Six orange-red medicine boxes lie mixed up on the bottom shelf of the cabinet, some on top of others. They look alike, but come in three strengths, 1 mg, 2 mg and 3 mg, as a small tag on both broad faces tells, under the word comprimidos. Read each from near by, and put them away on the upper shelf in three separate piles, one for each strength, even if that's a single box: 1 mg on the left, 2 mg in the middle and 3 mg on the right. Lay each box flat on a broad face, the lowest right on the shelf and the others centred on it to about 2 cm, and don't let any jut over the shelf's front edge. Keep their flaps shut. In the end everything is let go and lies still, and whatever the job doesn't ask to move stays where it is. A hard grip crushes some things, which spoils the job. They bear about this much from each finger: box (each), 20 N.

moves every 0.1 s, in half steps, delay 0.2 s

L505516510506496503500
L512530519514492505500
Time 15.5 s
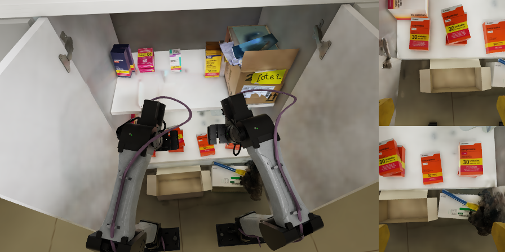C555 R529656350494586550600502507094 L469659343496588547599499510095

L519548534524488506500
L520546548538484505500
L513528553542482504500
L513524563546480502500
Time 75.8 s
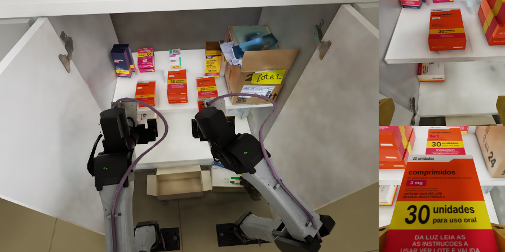C555 R514637354495551586600497508077 L454637350494551586600499507094

R517480491
R513484489
R511488489
R509488489
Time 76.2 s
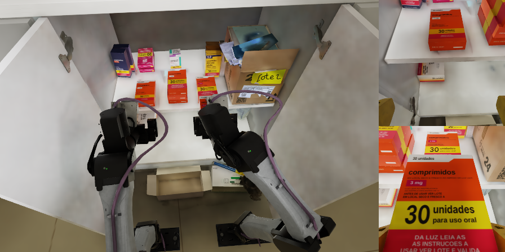C555 R515635354495551586600497508077 L454637350494551586600499507094

R509488489
R509488491
R509488491
R509488493
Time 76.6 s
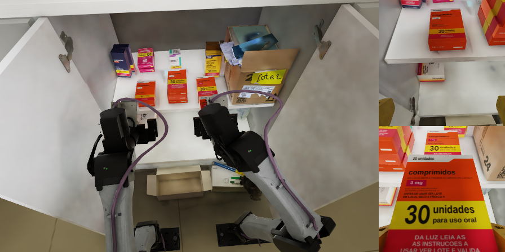C555 R515635354495551586600497508077 L454637350494551586600499507094

R507490493
R504492496
hold
hold
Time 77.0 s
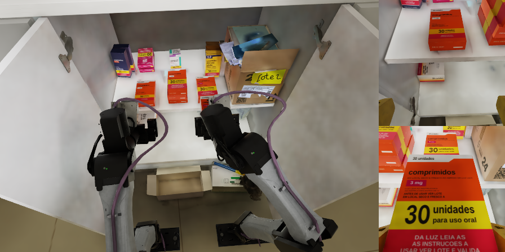C555 R516633353494550586600498508077 L454637350494551586600499507094

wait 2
R498504520
R497504540
R492506568
R482504587
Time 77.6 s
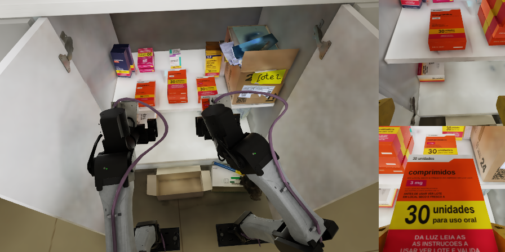C555 R517633354495550586600497507077 L454637350494551586600499507094

R479502576502494504500
R477498578504492504500
R477494580504492504500
R477490578506492505500
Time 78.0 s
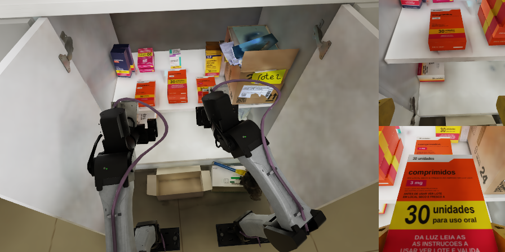C555 R517636365498552585600496505077 L454637350494551586600499507094

R477496584506492505500
R476500586504492504500
R479496580504494504500
R478500586506494505500
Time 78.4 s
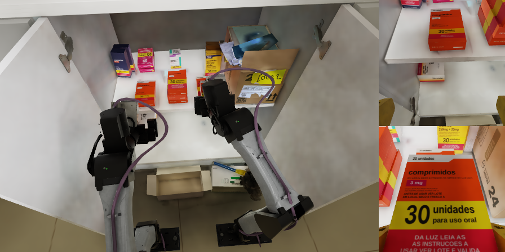C555 R516636377497552585600496506077 L454637350494551586600499507094

R480506587504494504500
R484504569504494504500
R485514553504494502500
R485524535504494502500
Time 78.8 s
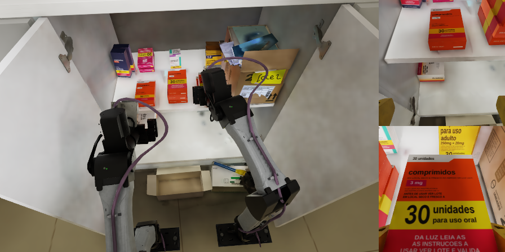C555 R515637389497552585600497506077 L454637350494552586600499507094

R486526527504496502500
R490536525
R492526519
R493516515
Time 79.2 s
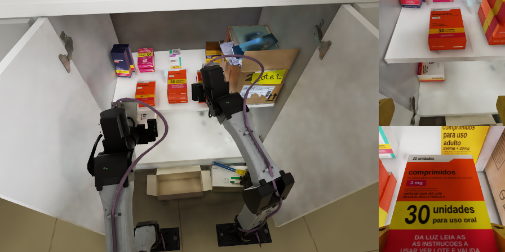C555 R514640394496551586600497507077 L454637350494552585600499507094

R493512509
R493514509
R495514510
R495514508
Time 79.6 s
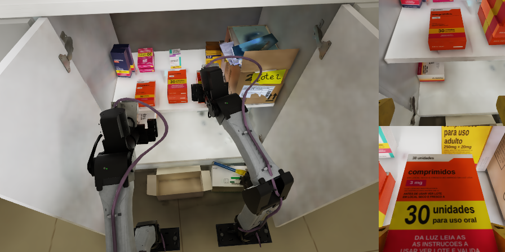C555 R514641395496551586600497507077 L454637350494552585600499507094

R495512506500496502514
R496512504498498502513
R498510500498498500508
hold
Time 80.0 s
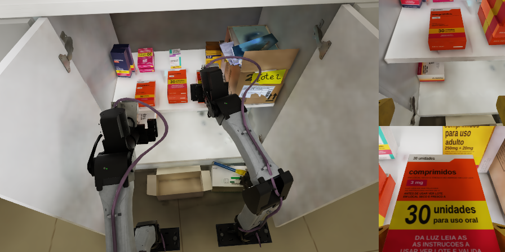C555 R513642396495550586600498508085 L454637350494552585600499507094

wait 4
R501482494
R501466488
R503452464
R505448442
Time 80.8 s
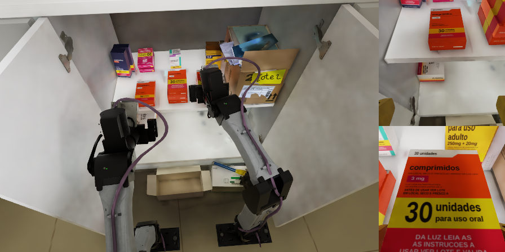C555 R513642396494551586600498508089 L454637350494552585600499507094

R509470418
R509474396
R514478391
R515488423498506500500
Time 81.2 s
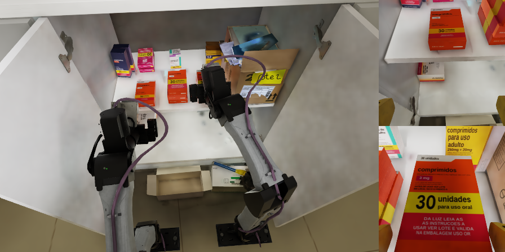C555 R513637389492550586599498510089 L454637350494552585600499507094

R516498437496508500506
R513508447494508499506
R509514443494506499500
R511504445496506500500
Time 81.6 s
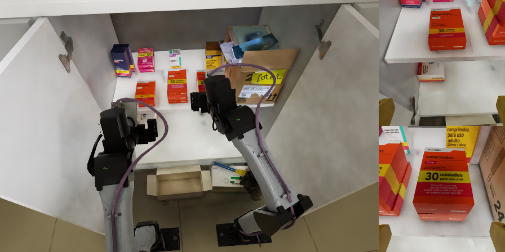C555 R514633377492549587599498511092 L454637350494552585600499507094

R514496451498506500500
R513496467498508500500
R510504473498508500500
R508508475496506500500
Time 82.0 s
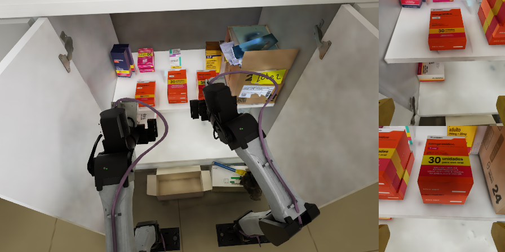C555 R514633370491549587599498511094 L454637350494552585600499507094

R508506473496506500500
R511498471
R511498469
R511500471
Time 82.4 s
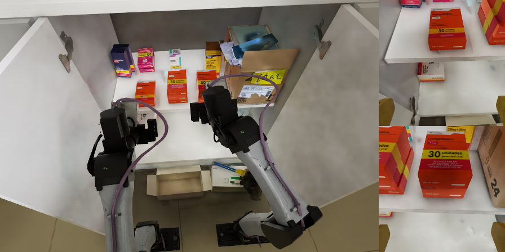C555 R514633367492550586599498510094 L454637350494552585600499507094

R510502477
R509502485
R509504489
R509504491
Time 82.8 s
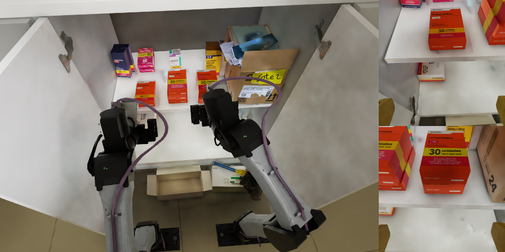C555 R515633365492550586599498510094 L454637350494552585600499507094

R507504491
R507502491
R507502491
R507500493
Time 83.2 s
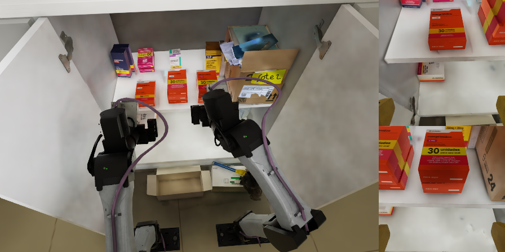C555 R515633364493550586600498509094 L454637350494552585600499507094

R504498496
hold
hold
hold
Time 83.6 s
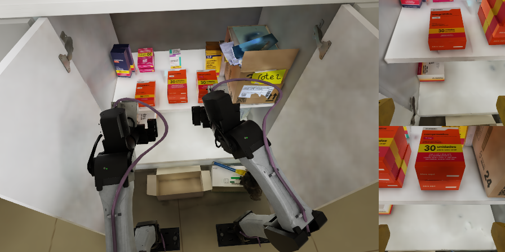C555 R516633363495551586600498508094 L454637350494552585600499507094

hold
hold
hold
hold
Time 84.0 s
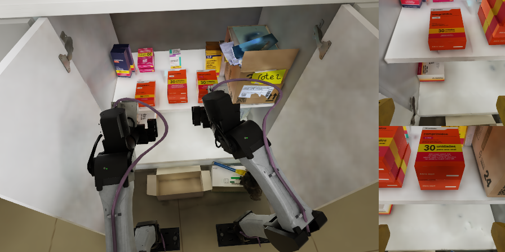C555 R516633363495551586600498507094 L454637350494552585600499507094

hold
hold
hold
hold
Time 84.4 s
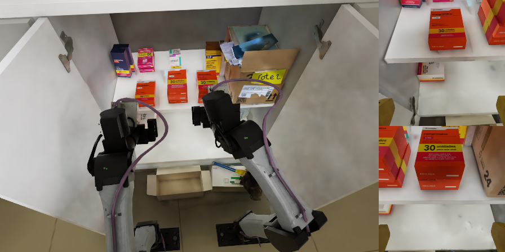C555 R516633363495551586600498507094 L454637350494552585600499507094

hold
hold
hold
hold
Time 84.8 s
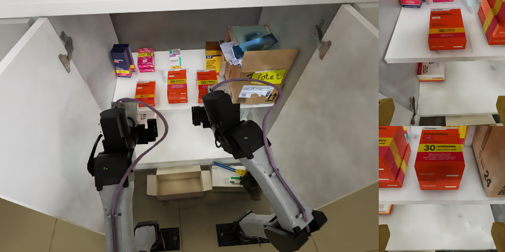C555 R516633363495551586600498507094 L454637350494552585600499507094

done
